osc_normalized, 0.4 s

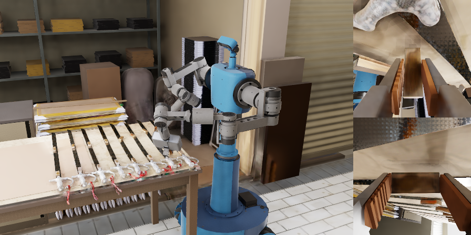R 407 -163 30, 53 -35 -77, 35 92 -17, 40. L 430 169 41, -34 -54 -77, 80 -60 6, 14. Camera 950 1673 806, -32 -88 -34, -94 35 0

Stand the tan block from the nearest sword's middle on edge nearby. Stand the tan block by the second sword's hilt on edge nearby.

[0.012, -0.012, -0.015, 0.124, -0.100, -0.233, -0.02, -0.003, 0.002, -0.016, 0.081, 0.035, 0.020, 0.68]
